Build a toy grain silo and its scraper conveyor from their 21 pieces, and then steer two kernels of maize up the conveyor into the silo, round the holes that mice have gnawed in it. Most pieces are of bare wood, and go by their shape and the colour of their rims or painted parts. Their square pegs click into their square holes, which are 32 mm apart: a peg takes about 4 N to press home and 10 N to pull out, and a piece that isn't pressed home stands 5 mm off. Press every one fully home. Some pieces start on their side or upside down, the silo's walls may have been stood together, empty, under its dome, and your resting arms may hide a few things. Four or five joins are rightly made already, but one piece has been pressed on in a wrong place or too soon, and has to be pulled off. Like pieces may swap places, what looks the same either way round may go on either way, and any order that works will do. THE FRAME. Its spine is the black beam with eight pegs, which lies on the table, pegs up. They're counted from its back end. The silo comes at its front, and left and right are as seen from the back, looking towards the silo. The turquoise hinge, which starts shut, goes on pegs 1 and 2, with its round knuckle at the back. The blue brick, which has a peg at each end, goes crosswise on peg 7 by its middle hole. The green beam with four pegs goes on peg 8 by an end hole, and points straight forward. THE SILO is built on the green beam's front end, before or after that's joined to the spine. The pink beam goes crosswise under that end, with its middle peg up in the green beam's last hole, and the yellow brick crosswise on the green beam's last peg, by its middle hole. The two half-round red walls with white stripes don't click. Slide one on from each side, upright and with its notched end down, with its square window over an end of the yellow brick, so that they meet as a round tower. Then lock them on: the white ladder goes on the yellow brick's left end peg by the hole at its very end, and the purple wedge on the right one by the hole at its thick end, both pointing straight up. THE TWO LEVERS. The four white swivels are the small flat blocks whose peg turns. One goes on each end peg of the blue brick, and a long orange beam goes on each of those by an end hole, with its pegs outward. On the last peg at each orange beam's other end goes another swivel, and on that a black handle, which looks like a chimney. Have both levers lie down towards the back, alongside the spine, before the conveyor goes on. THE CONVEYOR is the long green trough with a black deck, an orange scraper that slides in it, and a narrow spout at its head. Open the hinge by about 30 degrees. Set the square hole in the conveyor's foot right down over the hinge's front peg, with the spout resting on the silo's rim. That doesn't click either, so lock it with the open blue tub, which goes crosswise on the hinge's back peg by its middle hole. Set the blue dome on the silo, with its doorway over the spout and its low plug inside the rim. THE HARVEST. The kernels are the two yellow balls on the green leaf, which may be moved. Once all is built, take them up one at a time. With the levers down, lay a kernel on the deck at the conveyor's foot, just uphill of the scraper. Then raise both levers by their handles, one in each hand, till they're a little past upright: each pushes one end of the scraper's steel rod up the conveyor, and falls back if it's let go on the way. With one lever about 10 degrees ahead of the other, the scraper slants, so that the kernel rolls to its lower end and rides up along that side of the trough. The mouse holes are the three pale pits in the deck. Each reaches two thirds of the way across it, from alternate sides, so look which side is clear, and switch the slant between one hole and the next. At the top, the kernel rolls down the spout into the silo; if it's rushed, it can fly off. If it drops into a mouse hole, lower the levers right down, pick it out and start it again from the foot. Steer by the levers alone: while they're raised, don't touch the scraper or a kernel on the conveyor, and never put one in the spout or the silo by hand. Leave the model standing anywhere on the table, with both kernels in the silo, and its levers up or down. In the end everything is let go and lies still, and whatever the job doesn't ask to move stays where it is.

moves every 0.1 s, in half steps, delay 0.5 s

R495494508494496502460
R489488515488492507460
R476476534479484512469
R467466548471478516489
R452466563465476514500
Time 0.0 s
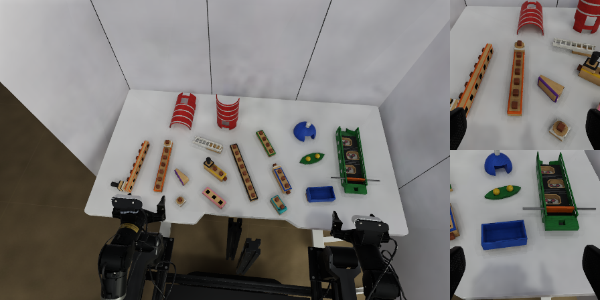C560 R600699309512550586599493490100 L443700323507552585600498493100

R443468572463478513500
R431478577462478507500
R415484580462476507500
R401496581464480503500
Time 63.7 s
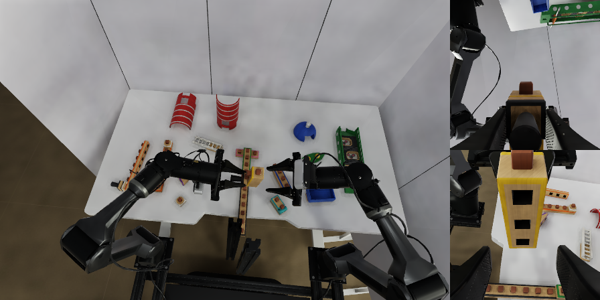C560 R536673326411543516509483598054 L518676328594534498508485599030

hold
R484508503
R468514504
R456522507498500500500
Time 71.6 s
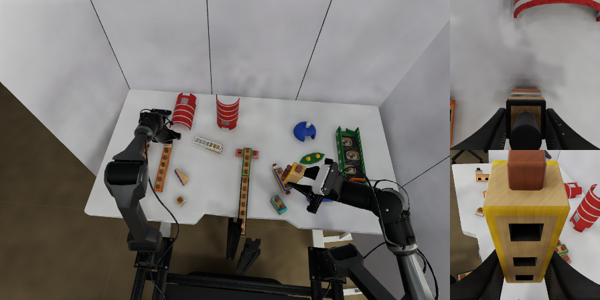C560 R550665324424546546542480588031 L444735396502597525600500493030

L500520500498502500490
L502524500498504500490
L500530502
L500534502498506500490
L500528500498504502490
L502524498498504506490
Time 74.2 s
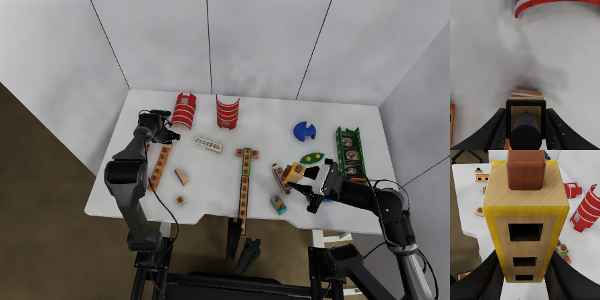C560 R550665324424546546542480588031 L443736396503597525600499492030

L502496502
L500496504
L500496504
L500496502
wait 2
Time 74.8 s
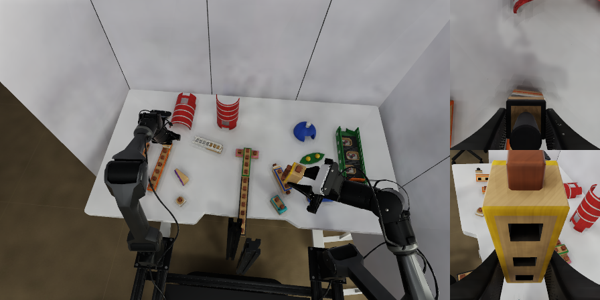C560 R550665324424546546542480588031 L443736395503597524600499491030

L500502500504500500490
L500504500506500500490
R483514519506492500490 L500504500506500500526
R469528538512484497490 L500500502506500500526
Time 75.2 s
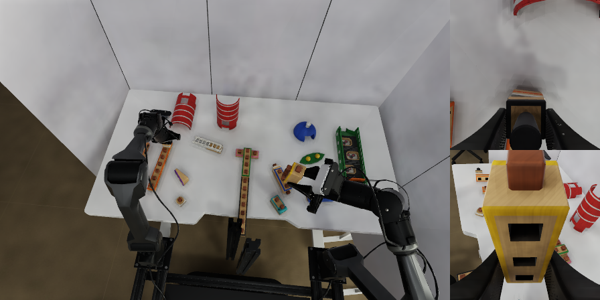C560 R550665324424546546542480588031 L444736395503597524600499491030

R439556574522470494490 L500500502504500500522
R419580602530462492490
R425576597530464492490 L500480494
R439564578526472494490 L499460488
R465538545514484497490 L509422479502504500500
R481518517508490497490 L516394469502508500500
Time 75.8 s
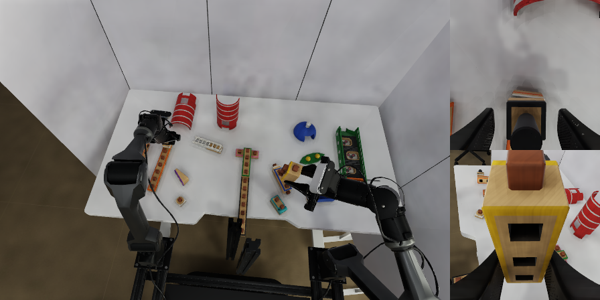C560 R546668329421544543535475590031 L444736395503597526600499491055

R492510503 L550370464510524499500
R496508500 L581360460518540497500
R498508500 L605362453524552496500
R498508500 L618366446526558494500
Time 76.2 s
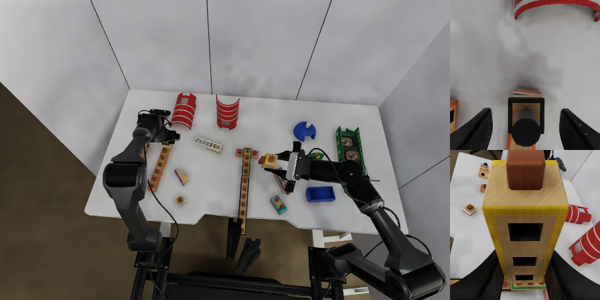C560 R535679343416541535518462591031 L444731394503596528600500491055

R498506500 L622374433528562494500
R498504498 L621378425530564494500
L625388417530570494500
L628396411530576494500
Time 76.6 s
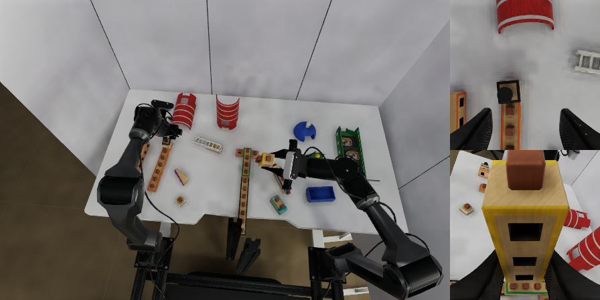C560 R535680344416541534517461590031 L456706388511592537595501470055

L632408405528582496500
L635414398528588496500
L635424392528592496500
L634430386528594496500
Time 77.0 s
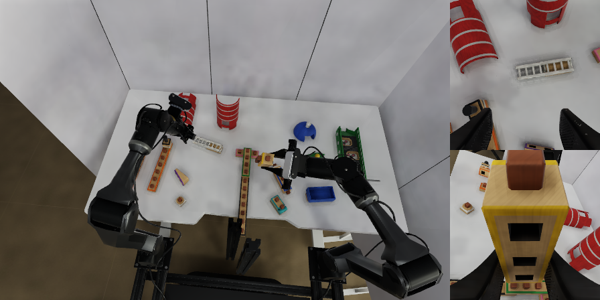C560 R535680344416542534517461590031 L473689379526585546581506442055

L630440381528594496500
L626446377528594496500
L601464397520576497500
L578480418514560499500
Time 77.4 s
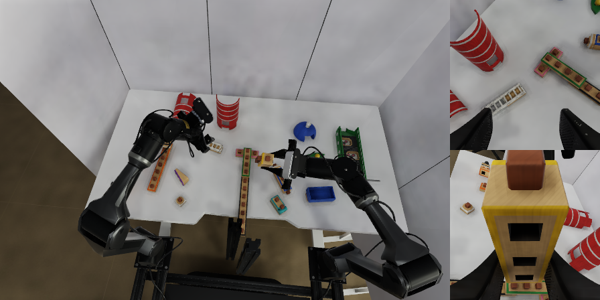C560 R535680344415542533516461591031 L495674364549577541546518413055

L547496455506534502500
L525504478500518502500
L512506493496508502500
L510506497496504500500
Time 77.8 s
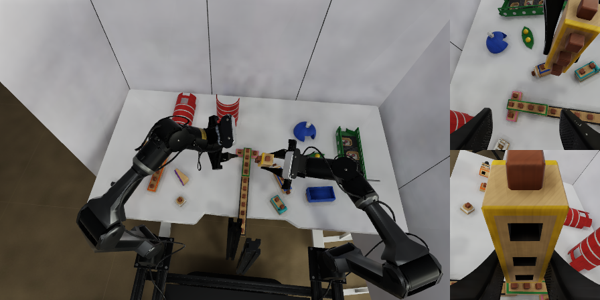C560 R535680344415542533516461591031 L515664345568569523498534406055

L508506497
L508508499
L506506500
L504506500
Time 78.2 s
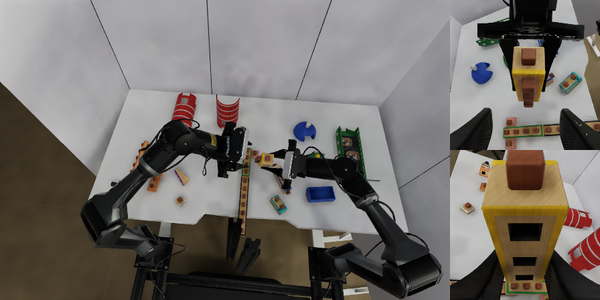C560 R535680344415542533516461591031 L520662340571568516485537408055

hold
hold
hold
L516516505
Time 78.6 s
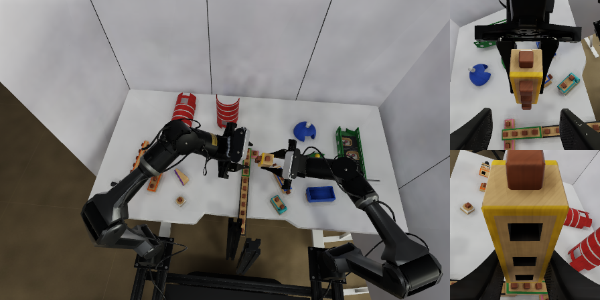C560 R535680344415542533516461591031 L520663340571569515484536408055

L535532510
L547544513
L551546514
L543538513
L537530511
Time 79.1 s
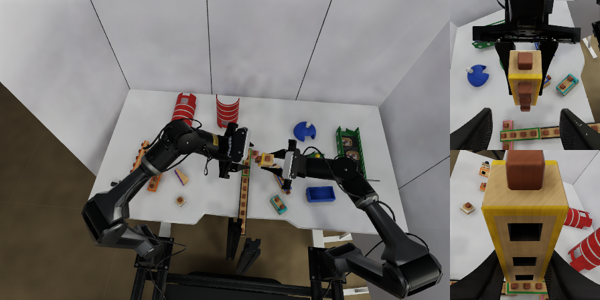C560 R535680344415542533516461591031 L521663340571569514484536408055

L523518508
L512508505
L504502504504496498460
L502500504504496498460
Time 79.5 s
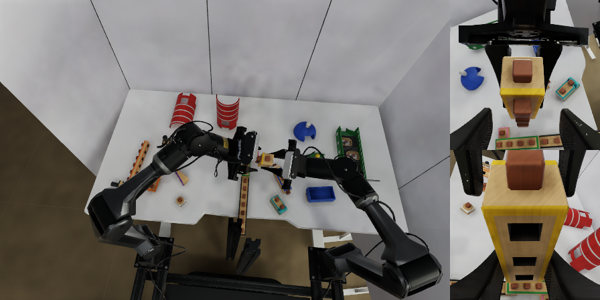C560 R535680344415542533516461591031 L529671341571569513483534408055

L500500504504498500460
L500498502502498500470
L500498502502498500470
L500498502502498500470
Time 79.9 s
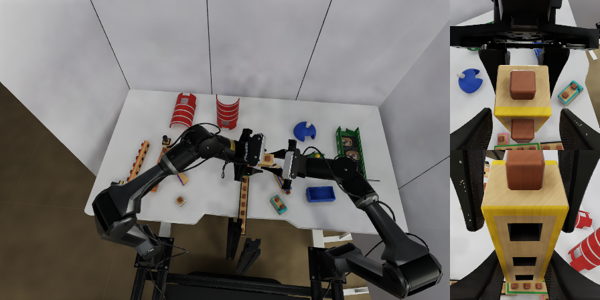C560 R535680344415542533516461591031 L531673342571569513484535408036

hold
hold
hold
hold
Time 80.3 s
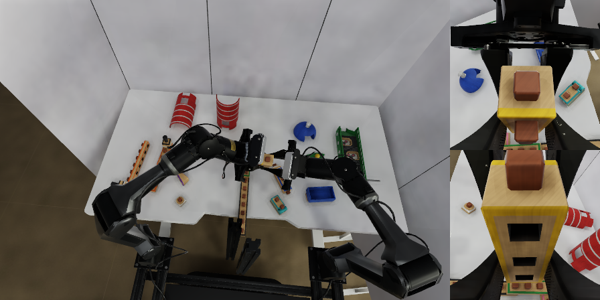C560 R535681344415542533516461591031 L531673342571569514484535408031

R500498502500502502525
R500498502500502502525
R500498502500502500521
hold
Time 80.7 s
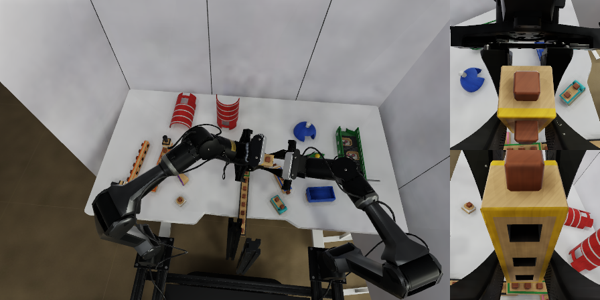C560 R535681344415542533516461591032 L531673342571569514484535408031

hold
hold
hold
hold
hold
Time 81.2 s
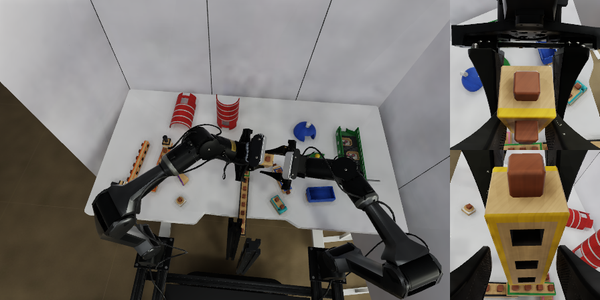C560 R534680344415541533516461591054 L531674342571569515485536408031

R519490491
R539480485
R552472476
R556470470
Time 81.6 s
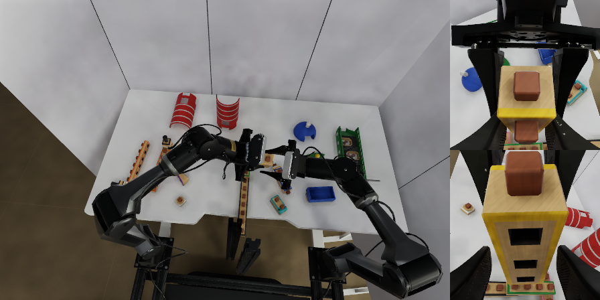C560 R534680344416542533517461591054 L531674342571569515485536408031

R556466472498502500500
R556460474500508500500
R576436473502534500500 L502506506486490497490
R596416469504556502500 L505514514472478496490
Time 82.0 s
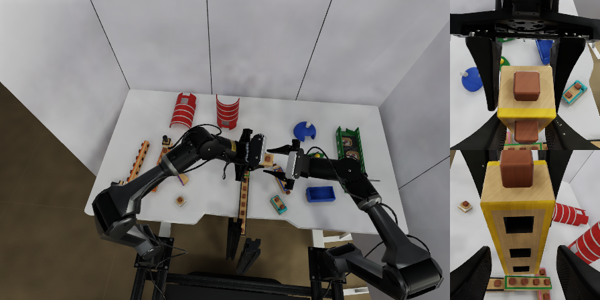C560 R539678343416542535518460590054 L531674342571569515485536408031

R588418468504560504500 L510530529443454494490
R568434467504552506500 L517544541421438493490
R537468477500530504500 L518556551407424492490
R517488489498514502500 L516560553401418491490
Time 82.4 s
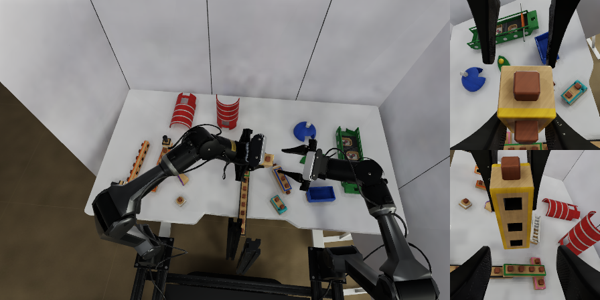C560 R552669340421541546529459586054 L531673342571569515487534407031

R506500496 L514560555399416491490
R502504498 L512558555399414491490
R502504496 L510560555401414493490
R500502496 L506562556401414493490
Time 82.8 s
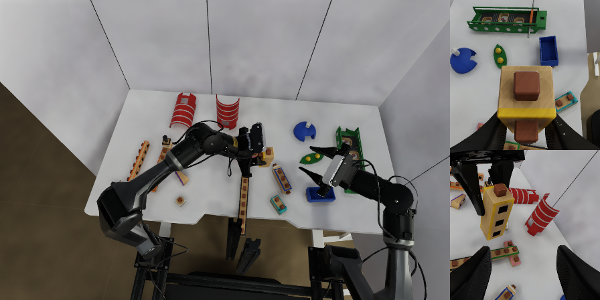C560 R561658335435536567551456574054 L533680349569571512522495403031

R500502496 L502564556401414495490
L500564556401412495490
L498564554404412497490
L496566552404412497490
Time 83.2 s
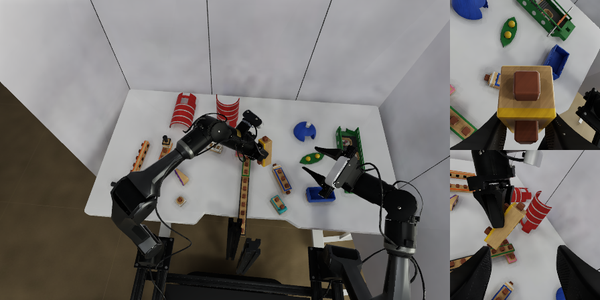C560 R562658335436537567552457574054 L534688357568573507558453433031

L492568553404414497490
L490570553402414497490
L488574551402414497490
L485576549402414499490
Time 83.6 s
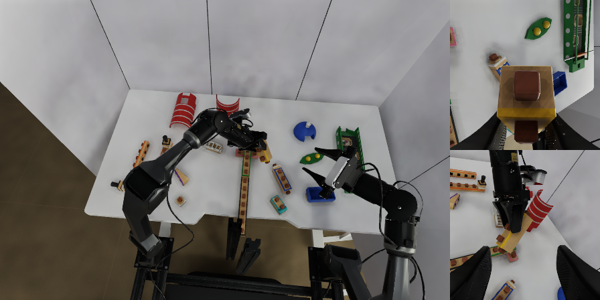C560 R562658334435537567552458574054 L534699368567574502574433510031

L483578545406418499490
L481580541412422498490
L486570529436444498490
L489560519458464499490
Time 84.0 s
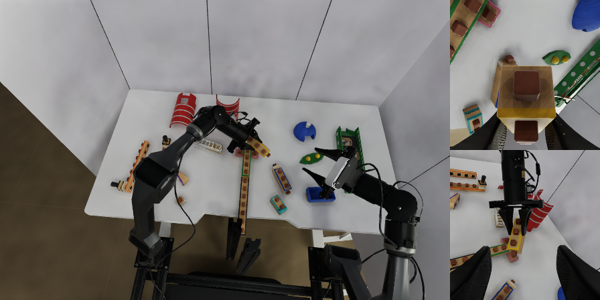C560 R562658334435537567552457574054 L532709377568574497556451567031

L493546509478482500490
L492536507488490501490
L494524504494494500490
L496518500
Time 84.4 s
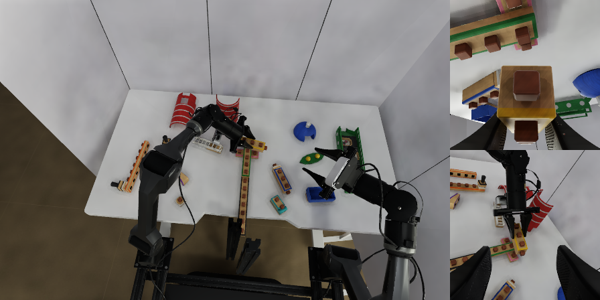C560 R562658334435537567552457574054 L529720384570571494518490598031

L500514498
L500512498
L500512498
L500512498
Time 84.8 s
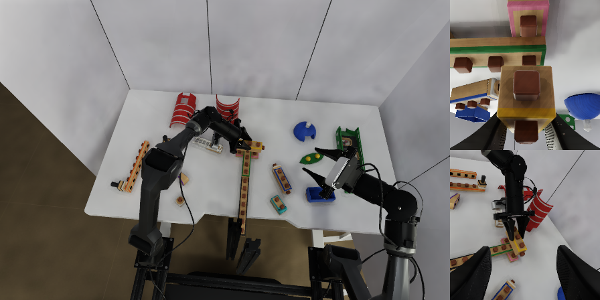C560 R562658334435537567552457574054 L528725386570571494511498599031

L500510496
L500508498
L500504498
hold
hold
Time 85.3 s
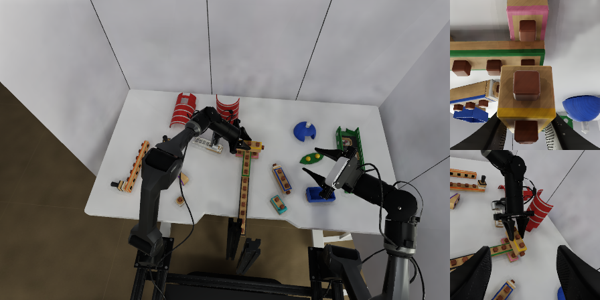C560 R562658334435537567552457574054 L528726386571571494510499599031

hold
hold
L498506504
L496514506
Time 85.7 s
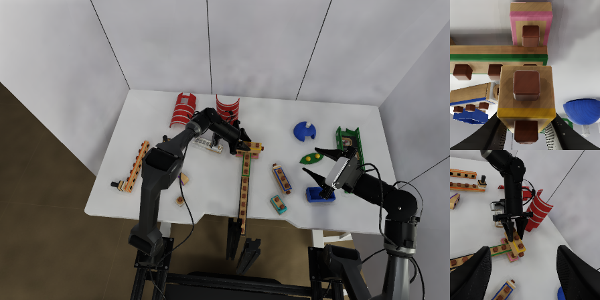C560 R562658334435537567552457574054 L528727386570571493510500600031

L494516506
L494516506
L496514504
L498514502
L500510502
L500506500
L500504500
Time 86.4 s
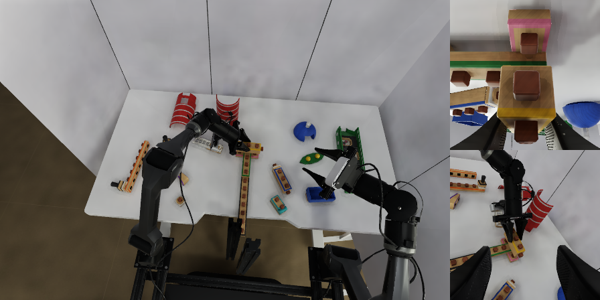C560 R562658334435537567552457574054 L527729386570571493510500600031

hold
hold
L500508500
L500516500
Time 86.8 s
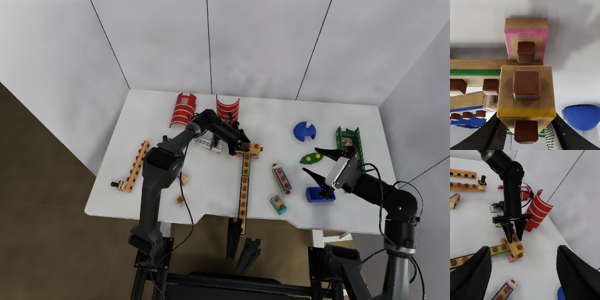C560 R562658334435537567552457574054 L527731387570571493510500600031

L500520500
L500524500
L500530500
L498534500500498504490
L498534500502498504490
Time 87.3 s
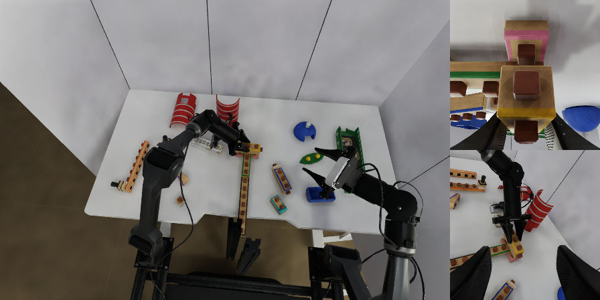C560 R562658334435537567552457574054 L527731387571571493510499600031

L496532500504498504490
L496530498501498508490
L496528498497498512490
L496528498493498511490
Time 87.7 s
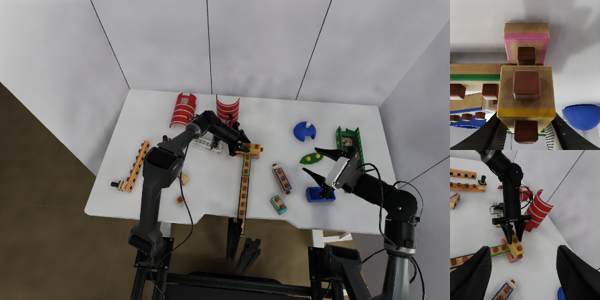C560 R562658334435537567552457574054 L528732387572569494510498599031

L496526498488500507490
L494528498494502500490
L494526498500502498490
L494528498500500502490
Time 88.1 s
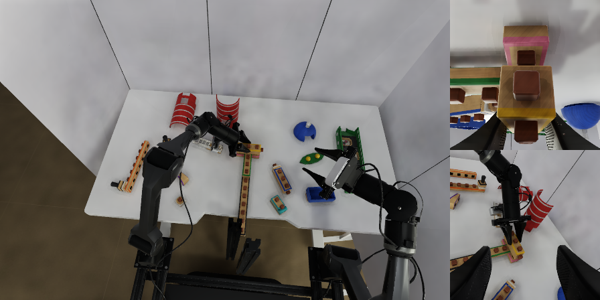C560 R562658334435537567552457574054 L528732387572569495509497600031

L494528496499500508490
L496518496499500510490
L496510496499500510490
L496502496499500508490
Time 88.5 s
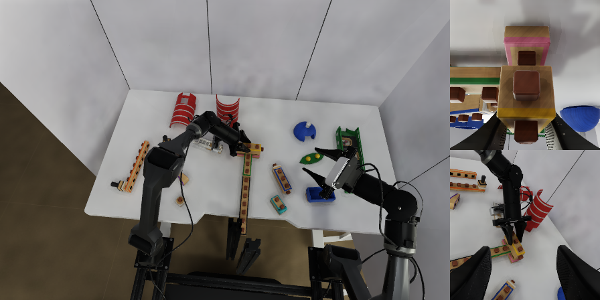C560 R562658334435537567552457574054 L528732387573568494509499600031

L494494494499502508490
L494496496
L494496498
L494500496
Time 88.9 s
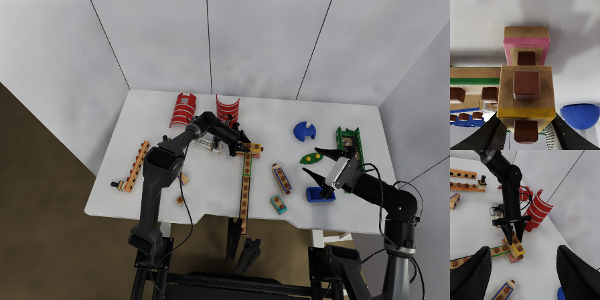C560 R562658334435537567552457574054 L528732387572569495509499600031

L494502496
L494502496
L494502496
L494502498
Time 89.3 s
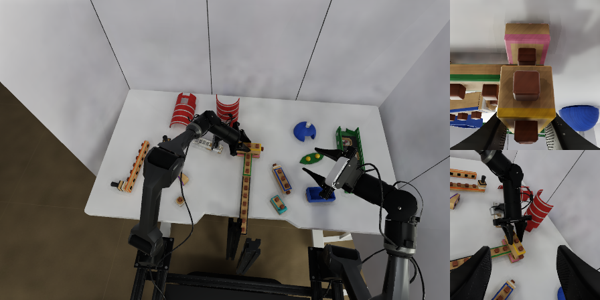C560 R562658334435537567552457574054 L528731388572570495508500600031

L496502498
L496502498
hold
hold
hold
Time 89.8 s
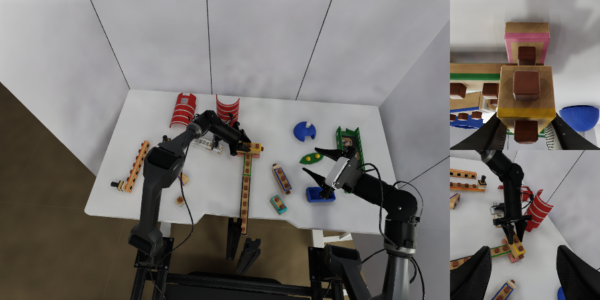C560 R562658334435537567552457574054 L528731388571570495508499600031

L500508498500498500490
L500514500
L500520502
L500526502498496500490
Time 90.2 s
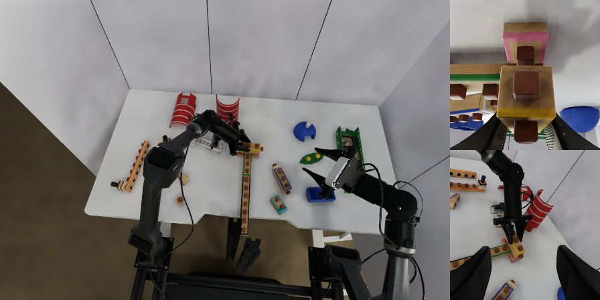C560 R562658334435537567552457574054 L528731388570571495509499600031

L502532504
L502536504
L502534502504496500490
L502534500508496501490
L502534502502496506490
L502528502495496512490
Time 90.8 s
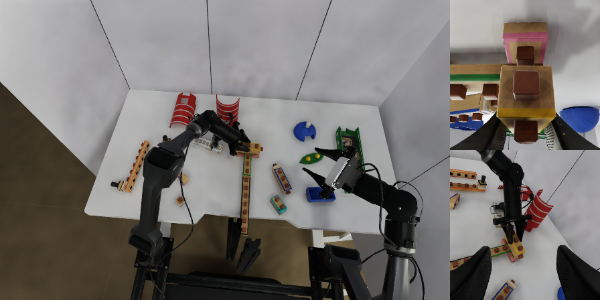C560 R562658334435537567552457574054 L528731387571571495508499600031

L504526502488498507490
L502524502484500499490
L500526504493500490490
L500526502501498488490
